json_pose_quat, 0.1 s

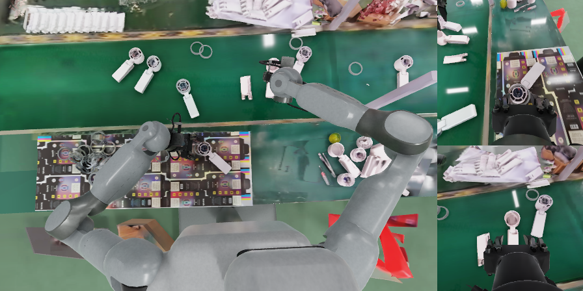R 614 -207 97, 41 -7 -91, -16 -99 0, 59. L 336 104 67, -5 -50 -87, -99 10 0, 56. Camera 199 36 1237, 13 0 -99, -5 -100 0
{"right": {"position": [0.614, -0.207, 0.097], "rotation": [0.019, 0.974, -0.077, 0.212], "gripper": 0.059}, "left": {"position": [0.336, 0.104, 0.067], "rotation": [0.191, 0.646, -0.718, 0.173], "gripper": 0.056}}

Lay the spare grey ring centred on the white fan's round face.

{"right": {"position": [0.613, -0.207, 0.097], "rotation": [0.019, 0.974, -0.077, 0.213], "gripper": 0.060}, "left": {"position": [0.337, 0.100, 0.065], "rotation": [0.190, 0.649, -0.716, 0.174], "gripper": 0.049}}
